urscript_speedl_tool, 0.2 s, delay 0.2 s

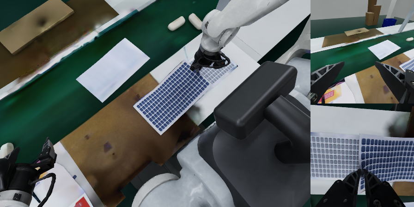R 198 670 404, -2 100 -2, -73 -3 -68, 9. L -353 508 43, -26 57 78, 95 0 31, 82. Camera 752, 1 94 33, 100 -1 0

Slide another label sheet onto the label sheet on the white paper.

speedl(in_tool([0.011, -0.275, 0.030, 0.02, 0.00, 0.00]), a=5) # right
rq_move(255) # right
speedl(in_tool([0.000, 0.000, 0.000, 0.00, 0.00, 0.00]), a=5) # left
rq_move(0) # left
